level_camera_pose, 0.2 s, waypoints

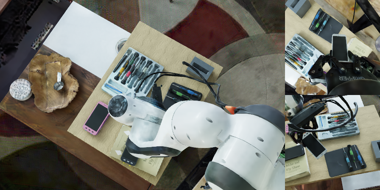R 27 1302 207, 30 95 1, 9 -1 -100, 67. Camera 1643, 0 97 24, 100 0 0
R507826302530595501509499400067

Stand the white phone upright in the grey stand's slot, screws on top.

R517821312509600502526500403026
